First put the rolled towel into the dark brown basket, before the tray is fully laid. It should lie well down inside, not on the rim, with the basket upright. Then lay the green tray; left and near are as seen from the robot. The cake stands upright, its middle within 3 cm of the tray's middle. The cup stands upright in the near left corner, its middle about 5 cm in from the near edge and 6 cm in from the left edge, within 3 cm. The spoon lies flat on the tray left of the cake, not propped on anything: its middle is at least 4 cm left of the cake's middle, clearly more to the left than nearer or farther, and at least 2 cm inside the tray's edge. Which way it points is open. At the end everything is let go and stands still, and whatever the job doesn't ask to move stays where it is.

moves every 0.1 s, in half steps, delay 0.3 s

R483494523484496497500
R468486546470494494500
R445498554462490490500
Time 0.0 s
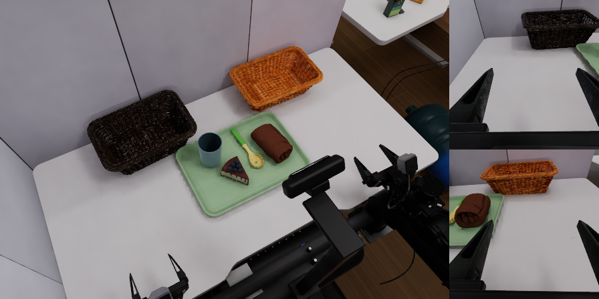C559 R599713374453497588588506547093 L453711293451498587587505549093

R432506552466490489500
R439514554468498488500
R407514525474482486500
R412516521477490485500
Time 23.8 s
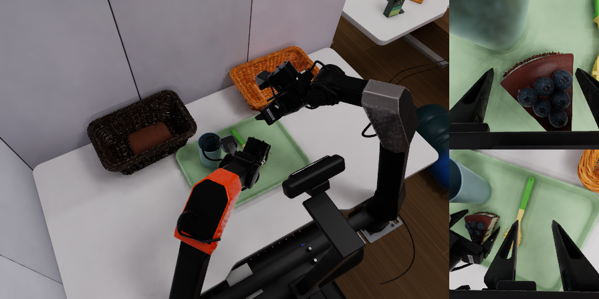C559 R523707402447580529565516575036 L501741374476581554591500541078

L498500501500500500460
L498500501500500500460
L498500501500500500460
L498500501500500500460
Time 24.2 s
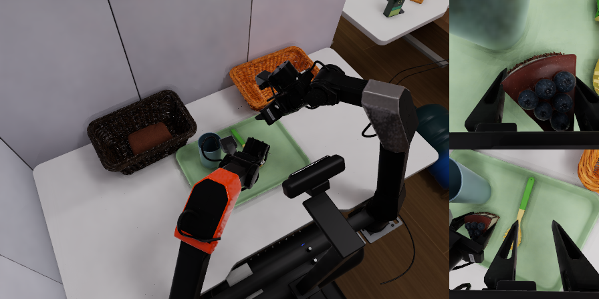C559 R523707402447580529565516575036 L501741374476581554591500541060

hold
L500468500
L500438500
L501450504
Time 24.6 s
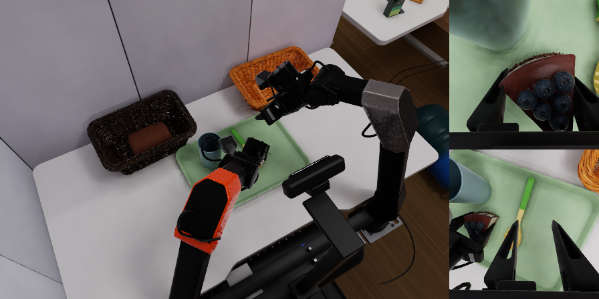C559 R523707402447580529565516575036 L501741374476581554591500541059

L505470507
L503490501
hold
hold
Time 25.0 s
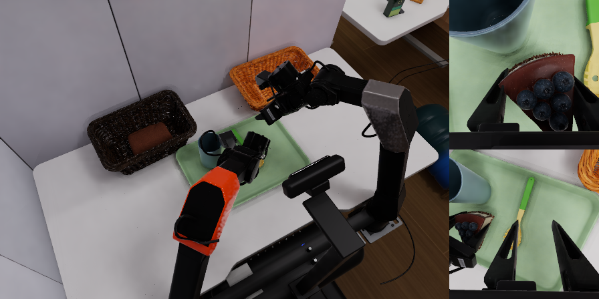C559 R523707402447580529565516575036 L500734374476581554591500541058

hold
R490520491503510497500 L490482478
R481538482505520492500 L477464459
R476542470504512492500 L476456458
R475542473504512492500 L472462453
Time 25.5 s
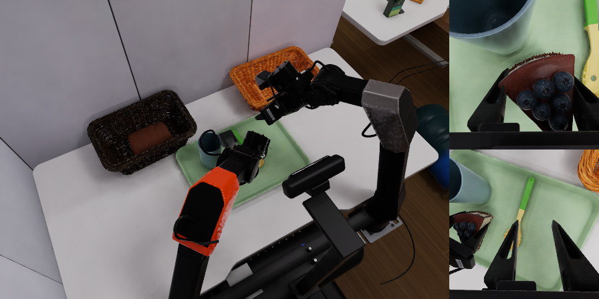C559 R523708403448579533568515571036 L500734373476581553591500541058

R477544478505518492500 L466476440
R474542475504514492500 L464484441
R472546476505514490500 L464484443
R472546481507516489500 L463490439
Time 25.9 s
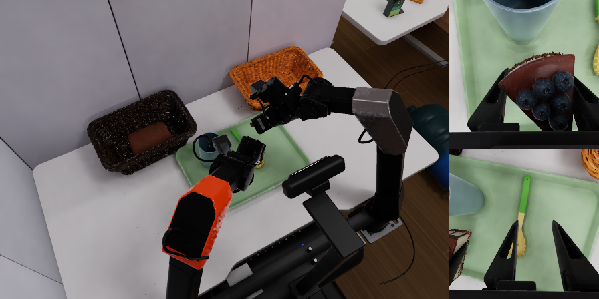C559 R519715398458580542578509562036 L495730363476582552591501540058

R470544477507512489500 L464492441
R482530485504506492500 L464492443
R491514493 L464494443
R497504499 L465496445
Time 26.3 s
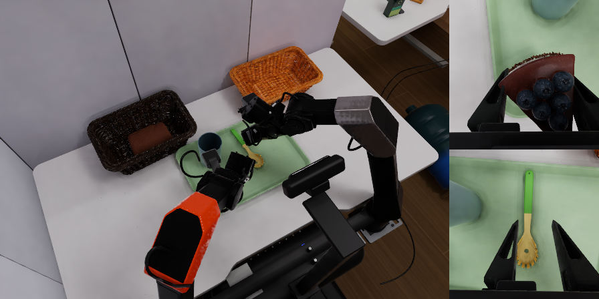C559 R515723395468581550585501553036 L488729351476582552591502540058

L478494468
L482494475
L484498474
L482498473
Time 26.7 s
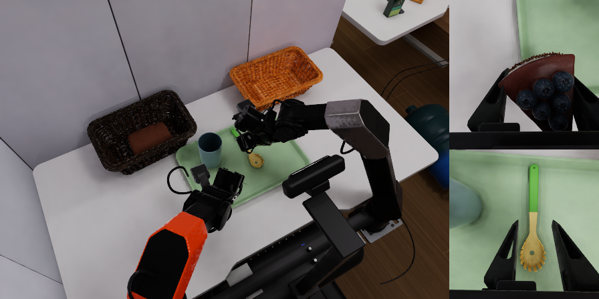C559 R514725394470581550585499553036 L482729342476582552591501541058

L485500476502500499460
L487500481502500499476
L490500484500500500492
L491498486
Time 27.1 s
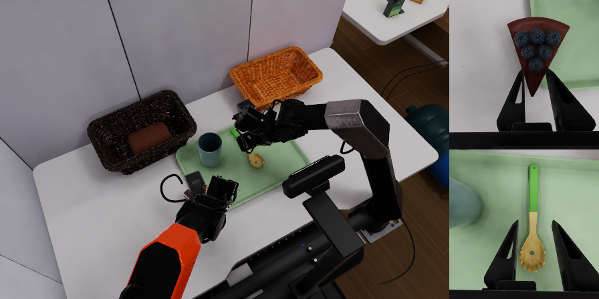C559 R514725394470581550585499553036 L479729337476581553591500541009

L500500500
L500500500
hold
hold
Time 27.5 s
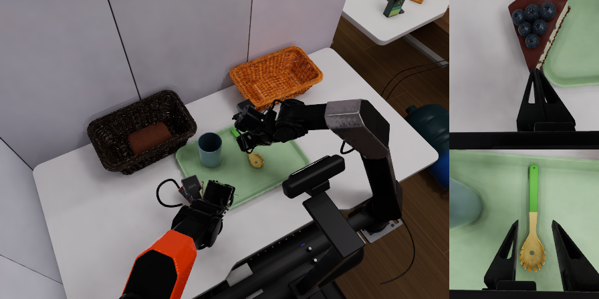C559 R514725394470581550585499553036 L478729335476581554591500541000

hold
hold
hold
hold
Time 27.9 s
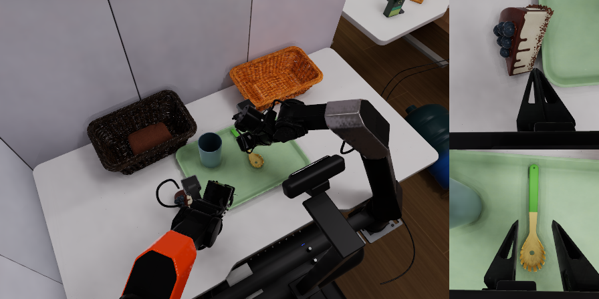C559 R514725394470581550585499553036 L478729335476581554591500541000

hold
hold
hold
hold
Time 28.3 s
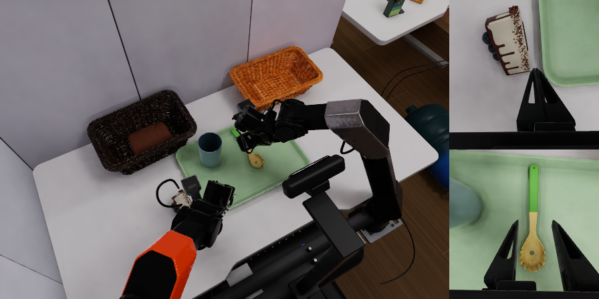C559 R514725394470581550585499553036 L478729335476581554591500540000

L500500500500500500540
L500500500500500500540
L500500500500500500540
L500500500500500500540
L500500500500500500528
L500500500500500500513
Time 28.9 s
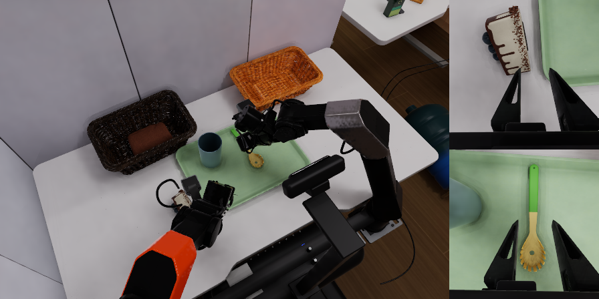C559 R514725394470581550585499553036 L478729335476581554591500540044

hold
hold
hold
hold
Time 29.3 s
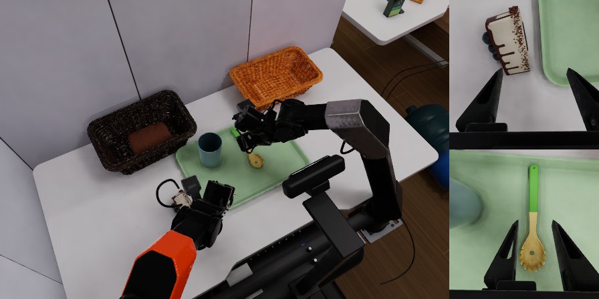C559 R514725394470581550585499553036 L478729335476581554591500540072

L489510504508492504500
L477518506516484509500
L469522503519480510500
L469524503521480510500
L466530506518480508500
L464536507515482507500
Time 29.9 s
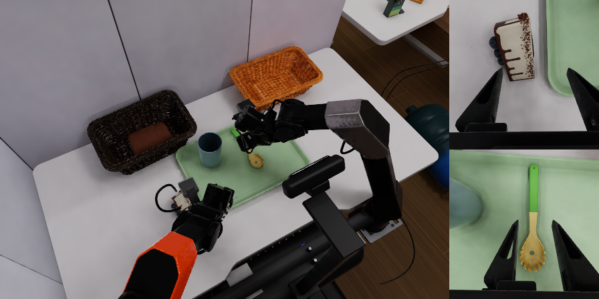C559 R514725394470581550585499553036 L474731337468574559587500549072

L463546522508490505500
L465554532
L470550530
L481532513496496501460
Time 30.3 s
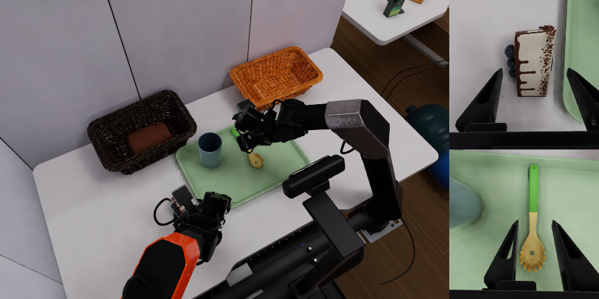C559 R514725394470581550585499553036 L468736340458564564582496557072

L492514503496498501460
L498504501498500501460
L498502501500500500460
L498500501500500500460
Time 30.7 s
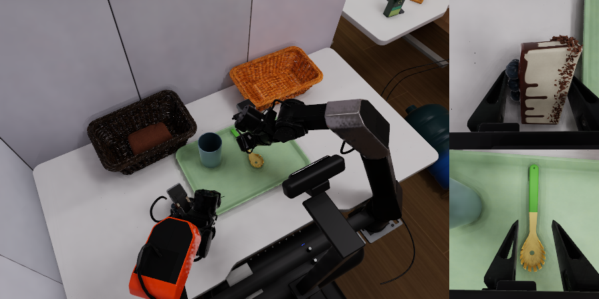C559 R514725394470581550585499553036 L464742343457565563581497558052

L500500500500500500460
L498454501
L497408499
L499418503
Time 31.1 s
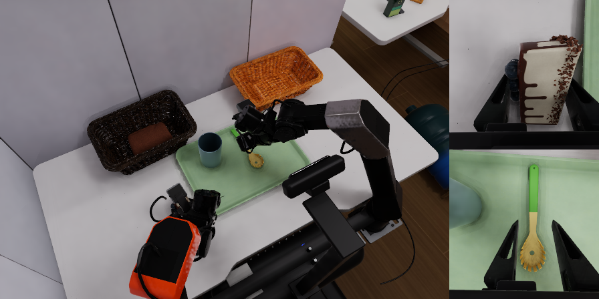C559 R514725394470581550585499553036 L464742344457565563581497558051

L502450510512500498490
L501488502
hold
hold
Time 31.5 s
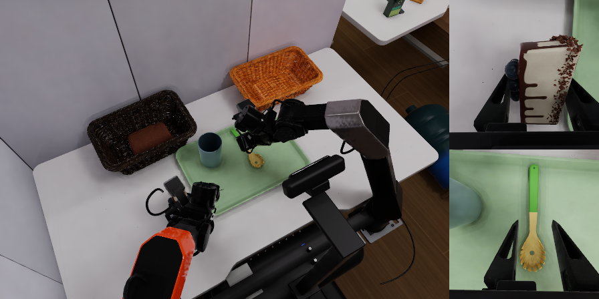C559 R514725394470581550585499553036 L463731344457565563581497558051

R498530505
R495560508
R502564506
R504568505497500492500
R500564506
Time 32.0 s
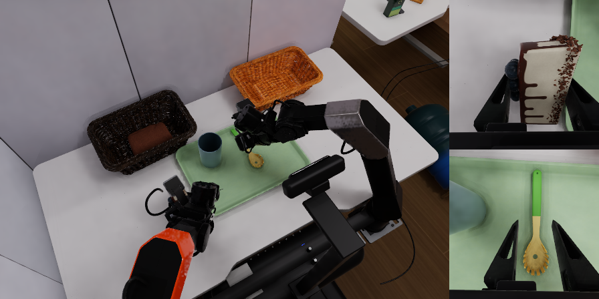C559 R512727395467579551585502552036 L463731343457565563581497558051

R502562506
R505548502
R504526501497500497464
R503512501497498499464
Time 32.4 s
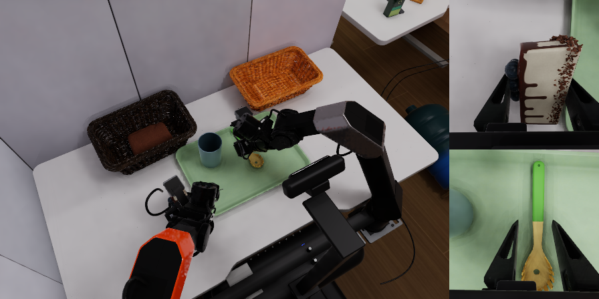C559 R512738396469580551585500552036 L463731343457565563581497558051

R503506501500500500478
R504506501499500498488
R504504499499500498488
R502504499499500498488
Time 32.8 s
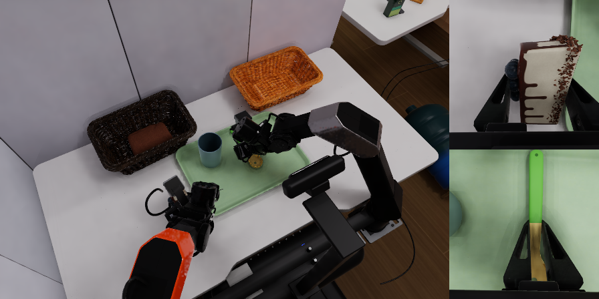C559 R512741396469581550585500552013 L463731343457565563581497558051

R502472499
R502440499
R498448501
R492468503502500506490
R497490499
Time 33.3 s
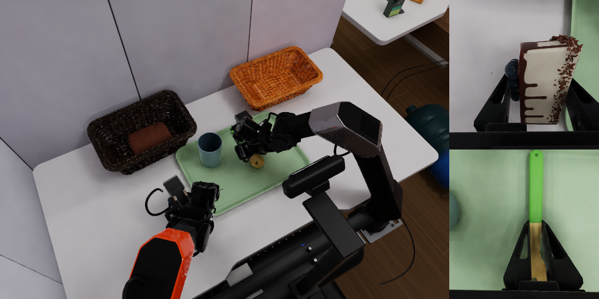C559 R514738395472583549585497553013 L463731343457565563581497558051

hold
hold
hold
R504496471500490500490
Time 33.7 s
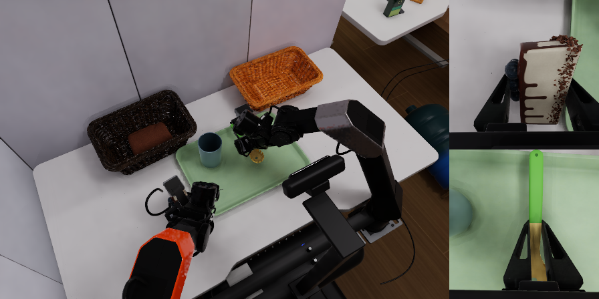C559 R513734396470581550585500552013 L463731343457565563581497558051

R509492442500480500490
R508486429501476502490
R508478429499476504490
R512480428499474503490
R509484437499476503490
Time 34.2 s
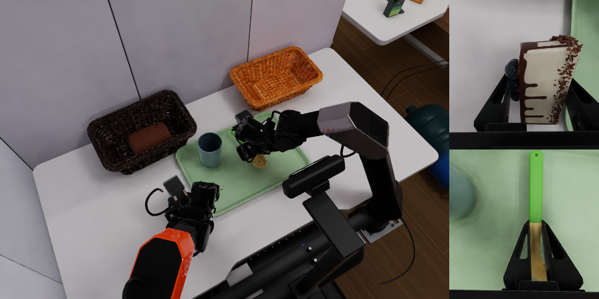C559 R514734388466582547580499560013 L463731343457565563581497558051

R505486437501474504490
R500488430501470504490
R499490445499476503490
R486490450499476503490
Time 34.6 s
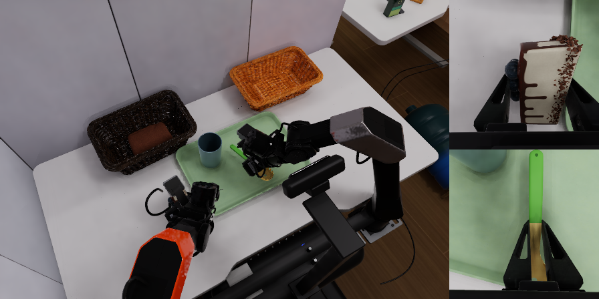C559 R516732376459582540569499573013 L463731343457565563581497558051

R473494444501470502490
R452498439501466502490
R439502448500470500490
R450508467500478500490
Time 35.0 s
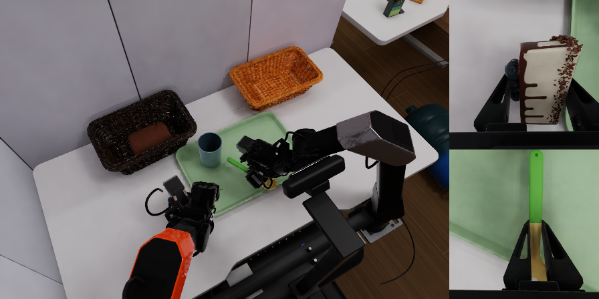C559 R514731364452582531553499585013 L463731343457565563581497558051

R449520495499486498490
R445520518499492498490
R444522527500494500490
R465534526
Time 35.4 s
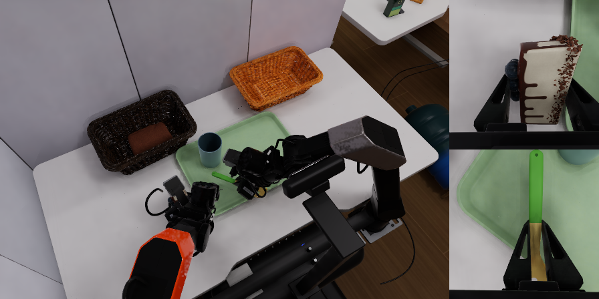C559 R504731357446581522538500592013 L463731343457565563581497558051

R482538519499502498490
R489534517
R492526513
R493520511
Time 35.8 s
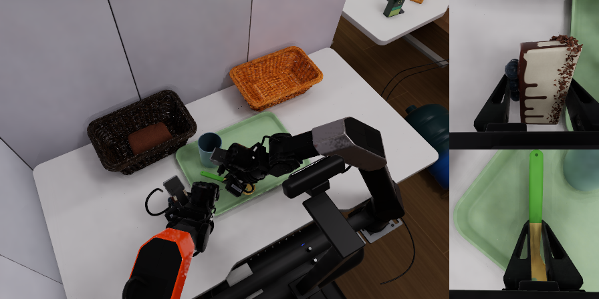C559 R496735361445581522536500593013 L463731343457565563581497558051

R495518508
R495516508499502498490
R495516510
R495516510
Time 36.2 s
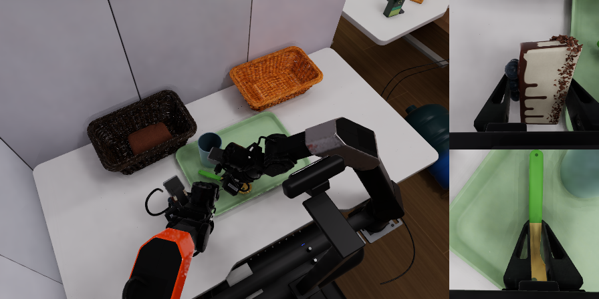C559 R495738364445581522537500593013 L463731343457565563581497558051

R496512508
R497508503500500500522
R498504501500500500522
R500504500500500500517
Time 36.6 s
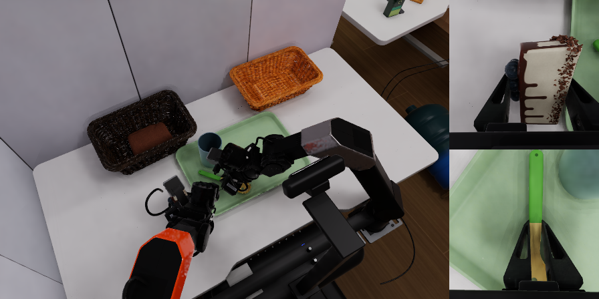C559 R494741365446581522538500592013 L463731343457565563581497558051

hold
hold
hold
hold
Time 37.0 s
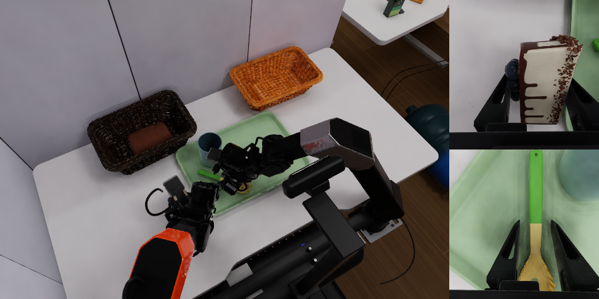C559 R494741365446581522538500592033 L463731343457565563581497558051

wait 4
R507472502497488499500 L510496505501512504490
R516444503497478497500 L523492511503524509490
R514438510498484501500 L523492511505522507490
R512440509496478508500 L525490510505524509490
R521454505495466504500 L530488512505530515490
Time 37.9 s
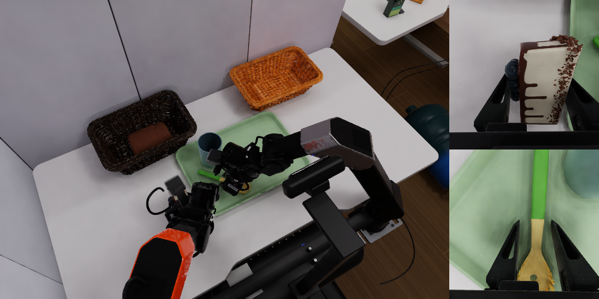C559 R496740365448584516530500595034 L465731344459563566585501552051

R530458512495466504540 L536486517508534516490
R531454514494466506540 L538486516508534516490
R538450516491464505540 L538488516506534517490
R543448518491466505525 L538490518507534519490
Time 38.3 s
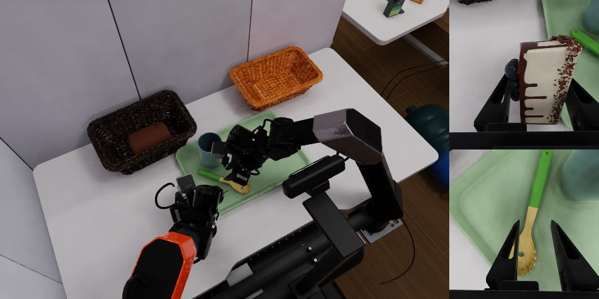C559 R500731366444583501508504600048 L470729347467558575594509534051

R546450522489468506513 L537492521509532518490
R547452519487468505500 L537496521508532521490
R547456523483470506500 L537498521506530521490
R545460524481470505500 L537498521506530521490
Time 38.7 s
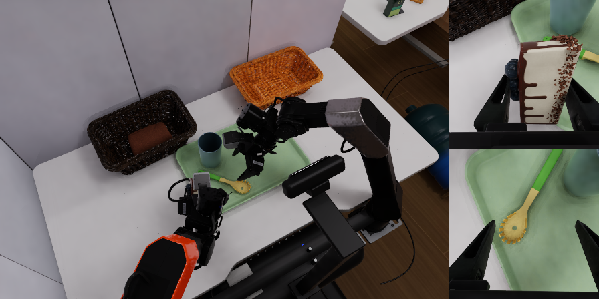C559 R508723368444580479481512597091 L477726351479549584597521512051

R544466527476474504500 L538496522506530523490
R542470527474476505500 L536498523508528523490
R524488519484488502500 L538498522509528524490
R503504509492500496500 L535500521509528524490
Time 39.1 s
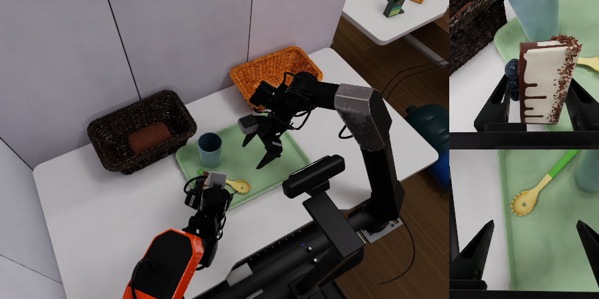C559 R518713372447573456457522588092 L484724355490543590592538493051

R497506497 L535500521509528524490
R499502496 L533498522510526526490
L533498522510526526490
R499498496 L534498524510526526490
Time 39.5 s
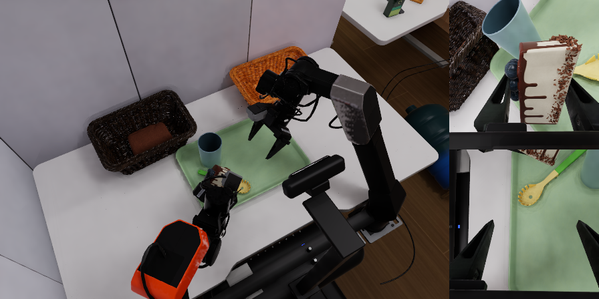C559 R521712375449569449453528584092 L491723359501535594581555479051

L532496524510524526490
L533494526510524526490
L531494527510524526490
L531494527512522528490
